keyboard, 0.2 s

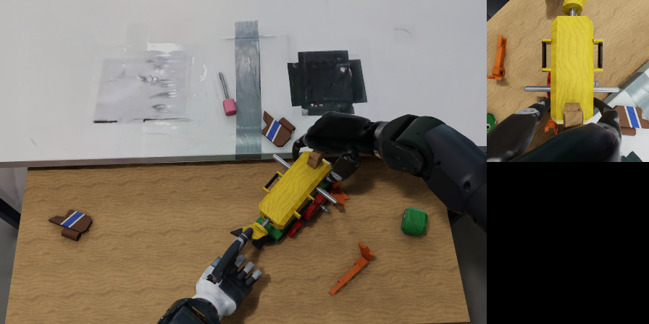R 123 848 375, -17 96 -20, -77 0 64, 56, tips 0 94 172, 1 167 187, -13 98 116, -31 103 119, -51 105 116. L 9 865 270, 33 -14 93, -6 98 17, 16, tips 37 96 172, 37 132 183, 37 94 119, 53 96 115, 70 102 112. Camera 905, 0 91 42, 100 0 0

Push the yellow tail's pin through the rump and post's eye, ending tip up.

R> x46 L> f2 w2 k4 l5 x16
